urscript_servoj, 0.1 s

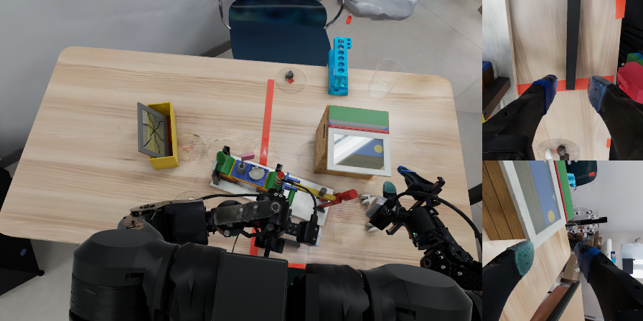R joints 25 86 -88 102 2 -41 1, 275 -262 192, 90 23 -37, 42 -22 88, 39. L joints -27 -10 77 90 -25 -24 81, 152 -31 60, 0 -9 -100, -99 14 -1, 30. Camera -6 22 863, 38 5 -92, 13 -99 0
servoj([0.4404, 1.5035, -1.5420, 1.7855, 0.0356, -0.7230, 0.0187]) # right
rq_move(149) # right
servoj([-0.4737, -0.1673, 1.3444, 1.5737, -0.4361, -0.4264, 1.4216]) # left
rq_move(173) # left

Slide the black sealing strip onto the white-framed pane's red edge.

servoj([0.0179, 1.4163, -1.1479, 1.6577, 0.0168, -0.7777, 0.1349]) # right
rq_move(146) # right
rq_move(172) # left
